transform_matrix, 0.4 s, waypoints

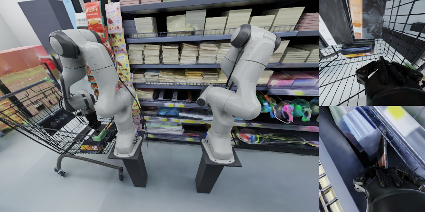R 518 -388 74, 83 -47 -29, 2 56 -82, 22. L 57 594 -1, -33 -22 -92, -14 -95 28, 1. Camera -526 -7 689, 80 11 -58, 10 -99 -6
right matrix: -0.550 0.025 0.835 0.518 -0.681 0.565 -0.466 -0.388 -0.483 -0.825 -0.294 0.074; gripper: 0.022
left matrix: 0.933 -0.137 -0.333 0.057 -0.219 -0.949 -0.225 0.594 -0.286 0.283 -0.916 -0.001; gripper: 0.001

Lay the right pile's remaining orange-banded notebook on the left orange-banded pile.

right matrix: -0.548 0.023 0.836 0.518 -0.683 0.565 -0.463 -0.386 -0.483 -0.825 -0.294 0.073; gripper: 0.013
left matrix: 0.933 -0.137 -0.333 0.057 -0.220 -0.949 -0.225 0.594 -0.286 0.283 -0.916 -0.001
